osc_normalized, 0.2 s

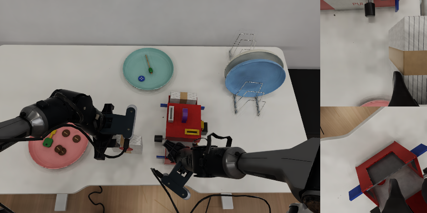R 194 -72 117, 29 15 -94, 54 79 29, 34. L 230 105 183, 0 -27 -96, -100 9 -2, 28. Camera -2 1 854, 44 -2 -90, -1 -100 2

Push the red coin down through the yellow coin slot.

[0.052, -0.005, -0.004, -0.161, -0.009, 0.154, 0.32, 0.000, 0.000, 0.000, 0.000, 0.000, 0.000, 0.66]
